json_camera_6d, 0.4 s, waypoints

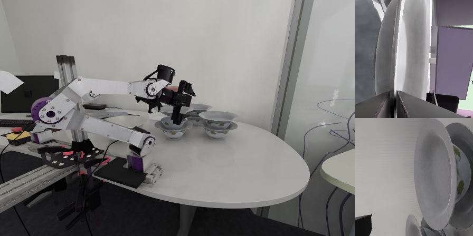R 62 -56 645, 68 16 71, -25 97 2, 89. L -104 -73 906, 77 43 -48, 23 -88 -41, 3. Camera 348, 0 -96 -27
{"right": {"position": [0.062, -0.056, 0.645], "rotation": [0.686, 0.189, -0.702, -0.250, 0.968, 0.017], "gripper": 0.089}, "left": {"position": [-0.104, -0.073, 0.906], "rotation": [0.598, -0.205, 0.775, 0.232, -0.881, -0.412], "gripper": 0.003}}

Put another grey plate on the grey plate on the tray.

{"right": {"position": [0.061, -0.056, 0.645], "rotation": [0.687, 0.188, -0.702, -0.248, 0.969, 0.017], "gripper": 0.089}, "left": {"position": [-0.115, -0.080, 0.909], "rotation": [0.568, -0.213, 0.795, 0.234, -0.884, -0.404], "gripper": 0.000}}
